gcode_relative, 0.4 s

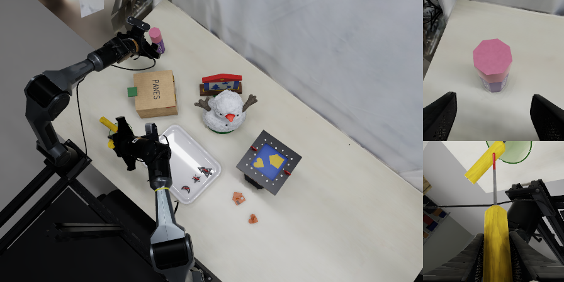R 159 150 244, -25 72 -64, -54 -66 -52, 22. L 494 365 144, 58 20 -79, 24 -97 -7, 70. Camera 170 -243 1273, 18 16 -97, 67 -74 0

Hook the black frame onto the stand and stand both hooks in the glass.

T1 G91 G1 X0.0 Y0.0 Z0.0 A0.0 B0.0 C0.0 S0.0
T2 G91 G1 X8.1 Y4.4 Z-3.3 A-2.0 B-1.1 C2.7 S70.2
